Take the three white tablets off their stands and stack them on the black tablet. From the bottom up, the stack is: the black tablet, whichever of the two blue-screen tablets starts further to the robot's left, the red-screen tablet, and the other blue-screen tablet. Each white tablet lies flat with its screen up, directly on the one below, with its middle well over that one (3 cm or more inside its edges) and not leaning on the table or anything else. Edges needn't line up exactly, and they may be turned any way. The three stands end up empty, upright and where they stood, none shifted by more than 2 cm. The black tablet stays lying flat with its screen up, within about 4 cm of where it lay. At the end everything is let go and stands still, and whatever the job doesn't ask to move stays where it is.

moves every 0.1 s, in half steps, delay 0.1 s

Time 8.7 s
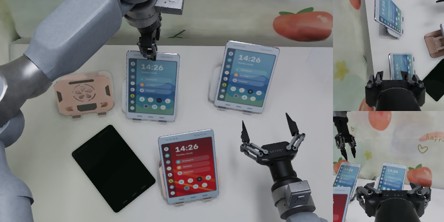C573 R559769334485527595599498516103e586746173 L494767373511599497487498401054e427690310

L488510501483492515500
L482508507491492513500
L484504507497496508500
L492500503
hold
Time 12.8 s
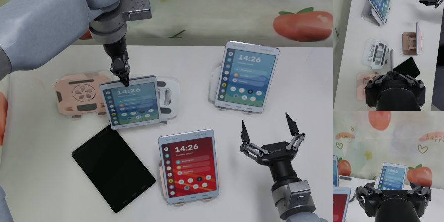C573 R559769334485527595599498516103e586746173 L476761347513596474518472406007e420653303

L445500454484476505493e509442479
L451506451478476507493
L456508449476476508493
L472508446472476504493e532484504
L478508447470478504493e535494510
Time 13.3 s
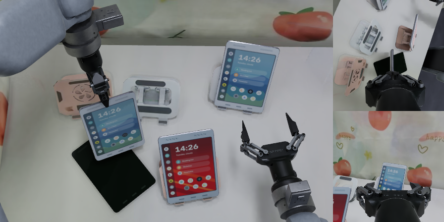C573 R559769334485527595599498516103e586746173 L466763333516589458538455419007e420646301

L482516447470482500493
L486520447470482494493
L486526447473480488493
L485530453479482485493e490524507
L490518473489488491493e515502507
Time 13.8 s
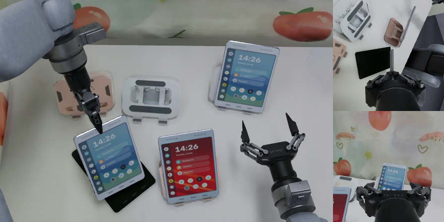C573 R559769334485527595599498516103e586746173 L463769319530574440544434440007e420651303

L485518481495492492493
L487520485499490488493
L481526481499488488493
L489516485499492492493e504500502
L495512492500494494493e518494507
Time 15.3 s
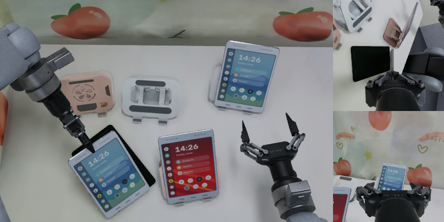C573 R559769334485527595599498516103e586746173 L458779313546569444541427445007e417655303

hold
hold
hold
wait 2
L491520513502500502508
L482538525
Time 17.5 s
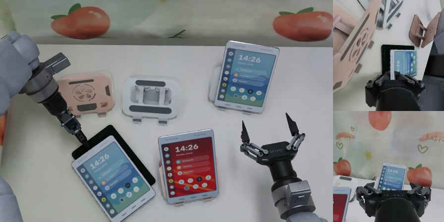C573 R559769334485527595599498516103e586746173 L450806323544573448544432441013e419679308

L502510500
L504504500
hold
hold
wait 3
L489496515500500500527
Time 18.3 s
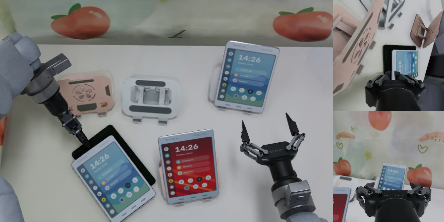C573 R559769334485527595599498516103e586746173 L450807323544573448544432441013e420680308

L476492532500500500527
L468454538502500502519
L468418536502500502505
L484438523
L492484503e488490495
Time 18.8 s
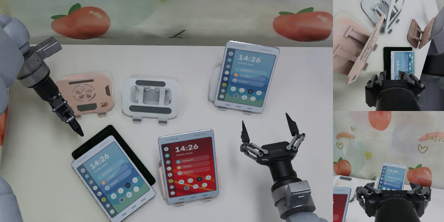C573 R559769334485527595599498516103e586746173 L445795331545574450543433440039e419677308

L495504490e490502497
hold
hold
hold
R488498499492486501460
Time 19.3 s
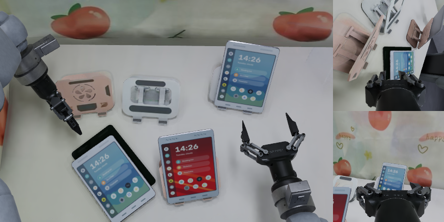C573 R559769334485527595599498516103e588746175 L445796330544574449544432441039e418676308

R476496496484472499460
R474488500484468497462
R470492500484466497481
R468494502484466497492
R470494504482468497500
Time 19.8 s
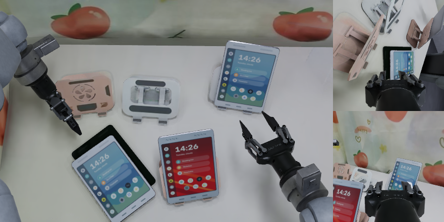C573 R550769332459542581590504543055e603744185 L445796330544574449544432441039e418677308

R472494504482468497500e596476586
R474494506484466497500e602462593
R474500502484466495500
R474500504482466497500
R472496502482466497500e575446607
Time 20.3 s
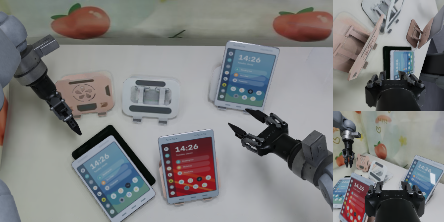C573 R541768331437554556572513568055e623737208 L445796330544574449544432441039e418677308

R478496505484468497500e582422615
R480500501482466495500
R480502503482466497500
R478498505482468497500
R476496504482468497500e517438611
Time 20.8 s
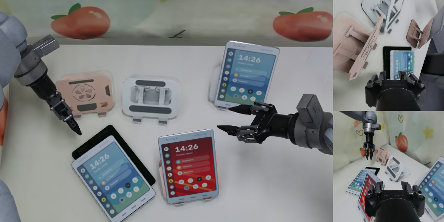C573 R532767330425561524548526583055e635724235 L445796330544574449544432441039e418677308

R478498501484468497500
R476498502482468499500
R470498500482468499500e477474602
R470498500482468499500
R468498496482466501500
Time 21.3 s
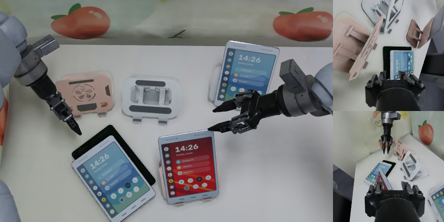C573 R525766328423563490521541589055e632715261 L445796330544574449544432441039e418677308

R466500496482468501500
R470502498484472501500e454472587
R474504498486476501500e461464575
R484506497488480497500
R490504499492490499500
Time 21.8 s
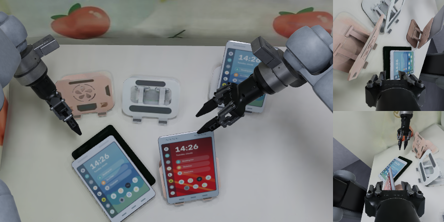C573 R518766325428558462499554584055e622710280 L445796330544574449544432441039e418677308

R492506499496492500500
R494508494494488500500e480470535
R489506493492486501500e473462544
R494510494492486497500
R494510494492488499500
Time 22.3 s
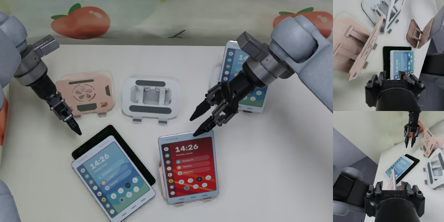C573 R516767323432555451490559580055e616706288 L445796330544574449544432441039e418677308

R494506496496492500500
Re495476512
Re501476510
R504504502
hold
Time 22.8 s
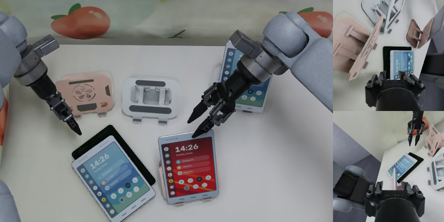C573 R515768323434554448487561579055e613703292 L445796330544574449544432441039e418677308

hold
hold
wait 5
R493516486
R488528477
R492524474
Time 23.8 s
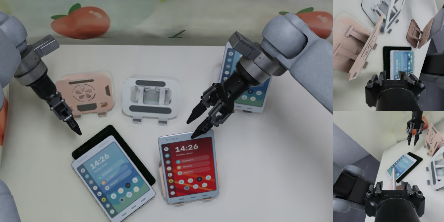C573 R514771321434554448487560579055e613703292 L445796330544574449544432441039e418677308

R497520480e504480504
R495520482e504472506
R501522482
R499514484
R497512486
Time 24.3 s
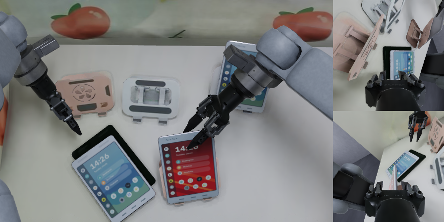C573 R512775317434554448487560579055e614701292 L445796330544574449544432441039e418677308

R499510490e500480506
R501496488e504468506
R507486487
R503486490
R504496496
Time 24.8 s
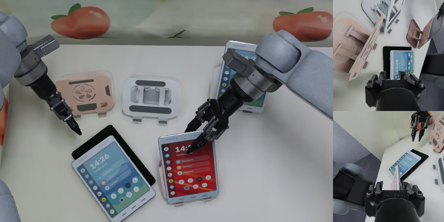C573 R512774315434554448487560579055e614698292 L445796330544574449544432441039e418677308

hold
hold
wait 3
R500498500498500500460
R500498502498500500460
R500498502500500500460
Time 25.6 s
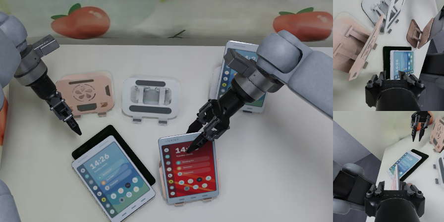C573 R513774315434554448488561578025e615697292 L445796330544574449544432441039e418677308

R498496500500500500475e495476510
R498496500500500500489e495478510
R500500502500498498494
R498482498500500500494
R500466494498502500494
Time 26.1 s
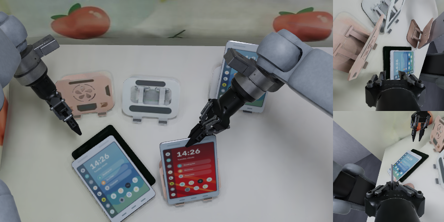C573 R512773315434554448488561578007e613695294 L445796330544574449544432441039e418677308

R472470496488510495494
R442486502479516489494e472486526
R426504501477518491494e460494531
R432518505477522489494
R436522506475526490494
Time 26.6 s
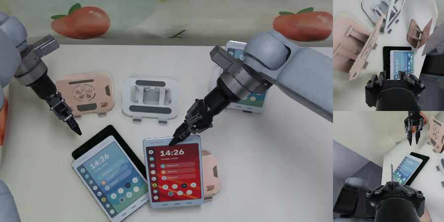C573 R500771315430551450505573568007e610694297 L445796330544574449544432441039e418677308

R432520505476528494494
R428520507476528498494e469510518
R432522505476526498494e463502522
R438534504478520499494
R442532508480518505494
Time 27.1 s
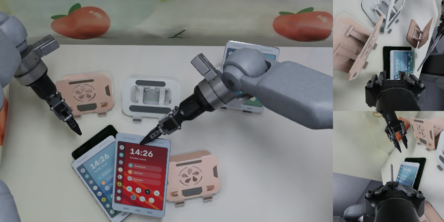C573 R483777317421544458522585547007e602699300 L445796330544574449544432441039e418677308

R462524505488512505494
R470520506495506508494e465502518
R469520510495504512494e453500523
R474530506495502508494
R480522507496504506494
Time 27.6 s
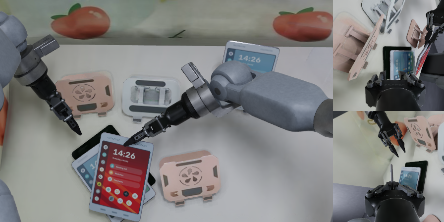C573 R474784318415535460518590539007e594704303 L445796330544574449544432441039e418677308

R486518505498502506494
R490512503499500508494e467500514
R492514505498500506494e465494514
R496516504500498502494
R494510506500500504494
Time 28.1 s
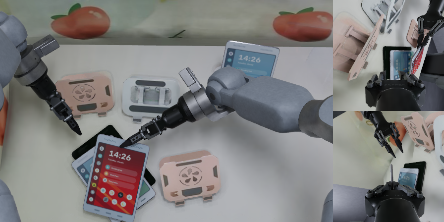C573 R472789319414530459514591538007e588708304 L445796330544574449544432441039e418677308

R494512502500500506494
R494514502
R496506504
R498502504
Re488494507
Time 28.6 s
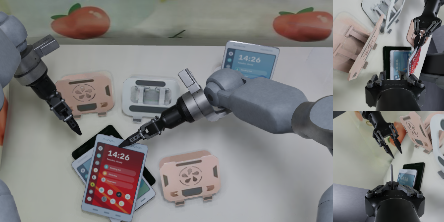C573 R471791319413528459512592538007e585710304 L445796330544574449544432441039e418677308

Re488494507
hold
hold
hold
R502522506510500499540
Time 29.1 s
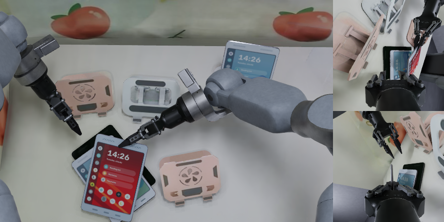C573 R471791319413528459511592538007e585710305 L445796330544574449544432441039e418677308

R503544510520500497540
R502552506524500492540
R500548502524500494521
R503524522512498497508
R511506539
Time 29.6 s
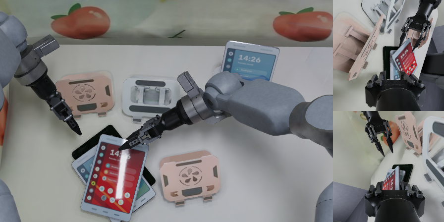C573 R473801322415538465515583554054e584710305 L445796330544574449544432441039e418677308

R506500536e490516497
R514464525e522490497
R518420525
R514438523
R501476508
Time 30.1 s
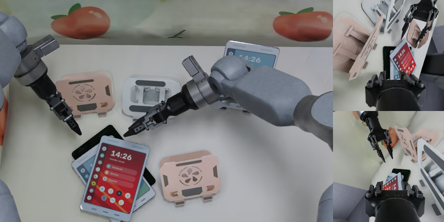C573 R476791331415539466515582555054e585708305 L445796330544574449544432441039e418677308

R497502490
R500502494
R500502494
R500502494
R500500494
R500500498
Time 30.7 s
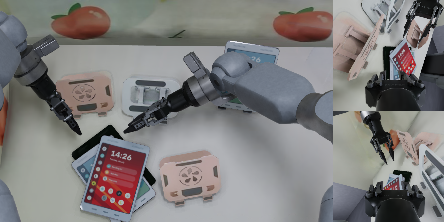C573 R476792330415539465515583554054e587706305 L445796330544574449544432441039e418677308

hold
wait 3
R517484509510502501500
R533468520518502501500
R550466531524502498500
R554472534526502498500
